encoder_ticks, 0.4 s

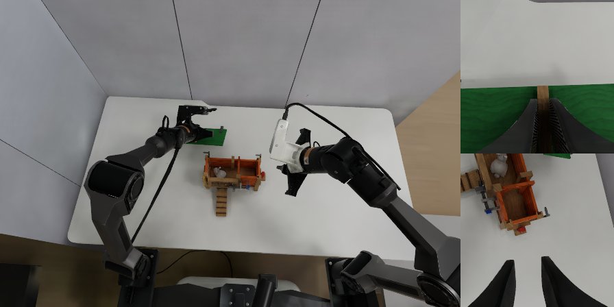R joints 39 76 -73 1 63 -39, 251 -96 300, 31 33 -89, 94 -23 24, 20. L joints -15 111 -64 -8 9 -4, 454 170 95, 56 -20 -81, -11 -98 16, 9. Camera -32 36 968, 42 1 -91, 4 -100 1
2494,2911,1220,2059,2768,1600,20,1875,3310,1321,1954,2154,1998,9

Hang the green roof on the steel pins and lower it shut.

2464,2829,1232,2066,2779,1604,20,1803,3271,1254,2016,2311,1896,0
